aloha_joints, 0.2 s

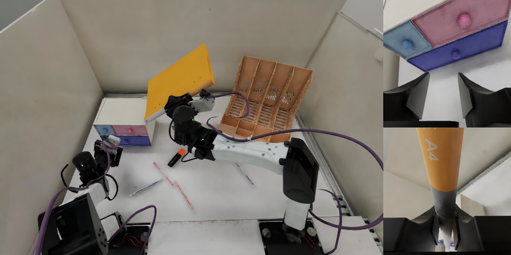R joints 59 109 89 22 58 52, 386 102 322, 100 3 2, 3 -59 -81, 15. L joints 25 67 13 38 32 30, 323 374 105, 96 -14 -23, -21 -91 -35, 50. Camera -124 53 795, 62 -2 -78, -3 -100 0
[0.437, 1.172, 0.235, 0.665, 0.562, 0.518, 0.54, 1.037, 1.898, 1.549, 0.389, 1.009, 0.912, 0.16]

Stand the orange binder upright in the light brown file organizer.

[0.329, 1.293, 0.287, 0.604, 0.284, 0.140, 0.54, 1.012, 1.771, 1.424, 0.365, 1.149, 0.571, 0.00]
